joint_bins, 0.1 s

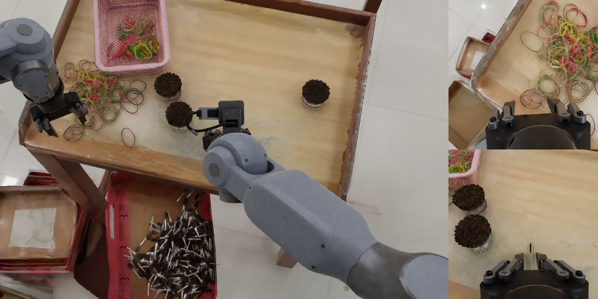R joints 10 87 -73 76 109 -25 39, 530 215 199, 45 36 -82, 62 -79 0, 21. L joints 171 5 -115 -97 -166 14 -65, 350 482 212, 1 2 -100, 86 -50 0, 56. Camera 144 -44 1193, 33 22 -92, 56 -83 0

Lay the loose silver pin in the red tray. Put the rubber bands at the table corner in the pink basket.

128 128 128 128 128 128 128 58 128 129 130 130 129 132 130 160
